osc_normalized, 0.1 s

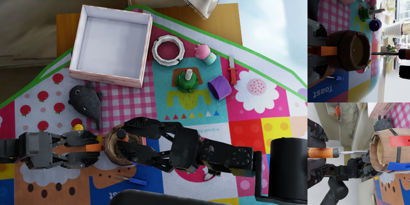R 284 64 229, 32 90 -30, -94 34 2, 20. L 288 153 67, 2 -88 -47, -100 -2 0, 16. Camera 144 16 1115, 23 -2 -97, -9 -100 0

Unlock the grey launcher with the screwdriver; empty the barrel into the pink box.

[0.008, 0.004, -0.068, -0.002, -0.010, -0.001, 1.00, 0.000, 0.000, 0.000, 0.000, 0.000, 0.000, 1.00]
